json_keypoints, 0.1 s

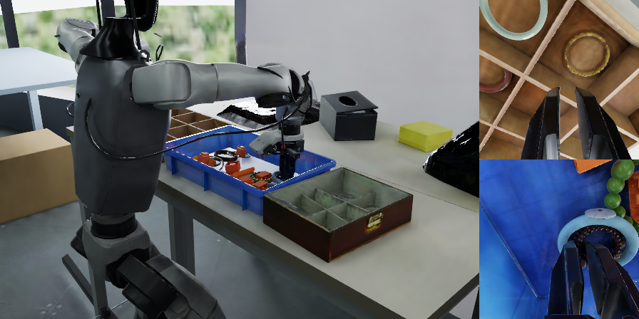R 318 -128 23, -1 -1 -100, 23 97 -1, 6. L 189 312 96, 0 -1 -100, -59 81 -1, 11. Camera -386 -800 454, 59 71 -37, 77 -64 0
{"right": {"points": [319.6, -127.3, 143.5, 315.4, -140.9, 23.6, 321.5, -115.1, 23.4]}, "left": {"points": [188.7, 313.0, 215.9, 180.2, 324.0, 95.7, 198.2, 299.2, 96.0]}}

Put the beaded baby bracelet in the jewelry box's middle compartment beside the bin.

{"right": {"points": [318.6, -128.3, 142.5, 314.3, -139.9, 22.7, 319.0, -120.4, 22.3]}, "left": {"points": [188.7, 312.9, 216.0, 180.3, 323.8, 95.8, 198.0, 299.4, 96.1]}}
